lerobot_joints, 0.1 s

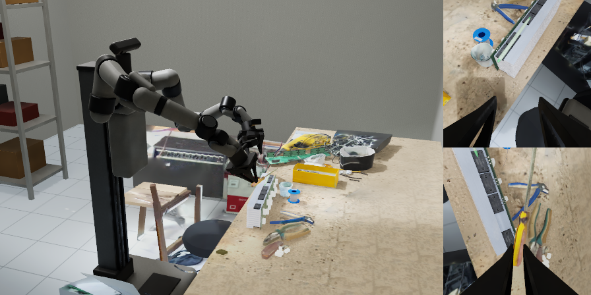R joints -80 39 -87 -64 37 7 -35, 593 -212 171, 45 31 -84, 89 -24 38, 11. L joints -3 31 -2 -135 -8 62 -64, 499 118 143, 42 -61 -67, -82 -57 1, 49. Camera 1003 -1653 833, -32 88 -34, 94 34 0
{"right_j1.pos": -80.5, "right_j2.pos": 39.4, "right_j3.pos": -86.7, "right_j4.pos": -64.3, "right_j5.pos": 36.7, "right_j6.pos": 7.0, "right_j7.pos": -35.1, "right_grip.pos": 12, "left_j1.pos": -3.0, "left_j2.pos": 31.1, "left_j3.pos": -2.4, "left_j4.pos": -135.0, "left_j5.pos": -8.3, "left_j6.pos": 62.0, "left_j7.pos": -64.4, "left_grip.pos": 54}

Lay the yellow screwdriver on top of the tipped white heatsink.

{"right_j1.pos": -79.3, "right_j2.pos": 38.3, "right_j3.pos": -87.2, "right_j4.pos": -62.1, "right_j5.pos": 31.8, "right_j6.pos": 1.9, "right_j7.pos": -35.9, "right_grip.pos": 0, "left_j1.pos": -3.0, "left_j2.pos": 31.1, "left_j3.pos": -2.4, "left_j4.pos": -135.0, "left_j5.pos": -8.3, "left_j6.pos": 62.0, "left_j7.pos": -64.4, "left_grip.pos": 56}
